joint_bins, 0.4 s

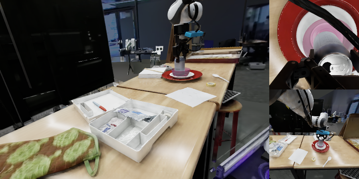R joints -5 12 -9 -111 1 123 -22, 588 -147 114, 0 0 -100, -12 99 0, 65. Camera -55 579 286, 82 -46 -35, -52 -85 -10

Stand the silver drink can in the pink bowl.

127 128 129 128 129 128 127 255
